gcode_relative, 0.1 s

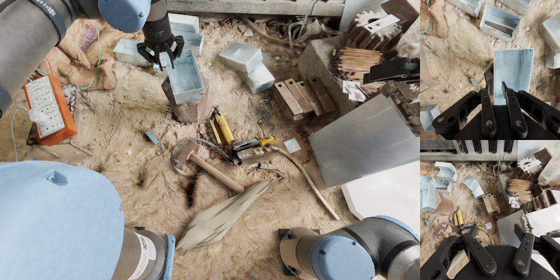R 372 -365 429, 49 1 -87, 0 -100 -1, 87. L 556 157 274, 0 0 -100, 29 -96 0, 33. Camera 85 9 754, 40 0 -92, 1 -100 0

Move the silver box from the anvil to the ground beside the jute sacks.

T2 G91 G1 X0.2 Y-0.2 Z-3.3 A0.0 B0.0 C0.0 S33.1
